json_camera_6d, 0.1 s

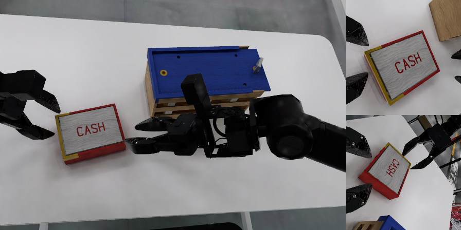R -95 46 696, -88 4 47, 38 -54 76, 52. L -290 18 728, 35 38 86, -12 92 -36, 52. Camera 735, 17 -44 -88
{"right": {"position": [-0.095, 0.046, 0.696], "rotation": [-0.277, -0.843, -0.460, 0.377, -0.536, 0.755], "gripper": 0.052}, "left": {"position": [-0.290, 0.018, 0.728], "rotation": [0.929, -0.022, -0.370, -0.123, 0.924, -0.363], "gripper": 0.052}}

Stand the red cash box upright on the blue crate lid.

{"right": {"position": [-0.098, 0.051, 0.702], "rotation": [-0.422, -0.703, -0.572, 0.339, -0.708, 0.620], "gripper": 0.052}, "left": {"position": [-0.290, 0.018, 0.728], "rotation": [0.929, -0.021, -0.370, -0.123, 0.923, -0.363], "gripper": 0.052}}
